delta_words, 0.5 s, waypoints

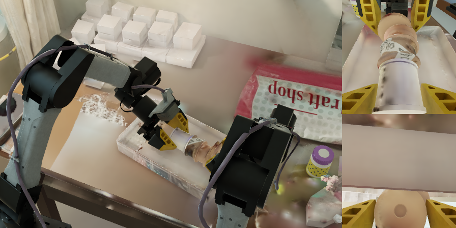R 113 988 695, -59 69 43, -57 3 -82, 57. L 18 997 752, 75 41 -52, -57 0 -82, 47. Camera 1052, 0 77 64, 100 0 0

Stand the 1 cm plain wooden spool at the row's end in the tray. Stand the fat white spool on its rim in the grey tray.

R left 6 down 11 near 8 tipnear 2 close 16 L right 1 down 4 near 3 tipnear 1 tipleft 1 close 15
